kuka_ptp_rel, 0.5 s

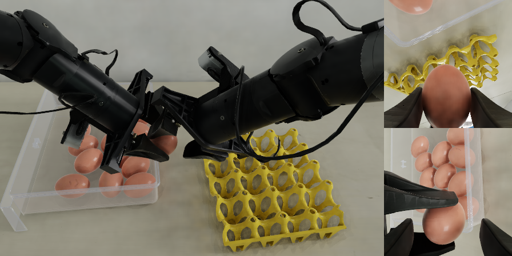R joints 33 105 -64 69 24 -21, 349 25 143, 33 65 -69, 6 -74 -67, 61. L joints -19 110 -71 -52 48 -58, 357 43 132, 10 -64 -76, 94 -20 28, 42. Camera 14 3 457, 75 -1 -66, -1 -100 1

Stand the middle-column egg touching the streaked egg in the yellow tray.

R: PTP_REL {A1 1.16, A2 2.63, A3 -1.79, A4 1.49, A5 -1.06, A6 -1.26}
R: GRIP(55.3)
L: GRIP(36.0)
